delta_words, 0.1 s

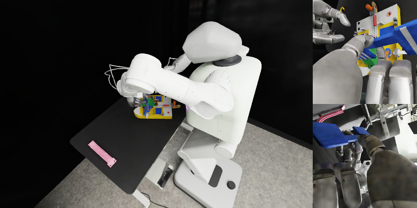R -22 687 751, -30 60 -74, 93 37 -8, 26, tips -45 -79 197, -44 -114 198, -24 -79 96, -4 -83 91, 16 -88 80. L -68 697 673, 82 52 23, -49 85 -18, 15, tips -41 83 194, -42 105 194, -25 76 100, -5 79 94, 14 83 85. Camera 935, 0 74 67, 100 0 0

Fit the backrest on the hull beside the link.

R left 7 up 4 away 2 tipaway 2 tipleft 2t500500500i500500500r500500500l500500500 L left 4 up 4 away 12 tipleft 1 close 15t500499500r500500500
